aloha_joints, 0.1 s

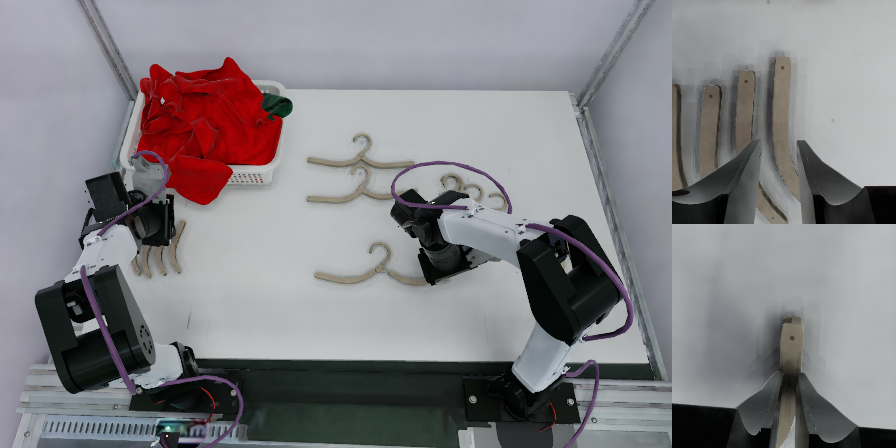R joints 36 100 61 -59 20 114, 237 -170 19, 7 -35 -93, -97 -23 2, 11. L joints 23 80 41 -13 20 23, 318 392 62, 66 -9 -74, -13 -99 0, 25. Camera -156 15 947, 48 2 -87, 3 -100 -1
[0.400, 1.390, 0.722, -0.226, 0.355, 0.400, 0.27, 0.622, 1.748, 1.064, -1.030, 0.342, 1.982, 0.12]

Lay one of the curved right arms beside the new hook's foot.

[0.400, 1.390, 0.722, -0.226, 0.356, 0.400, 0.27, 0.628, 1.742, 1.065, -1.030, 0.342, 1.988, 0.00]
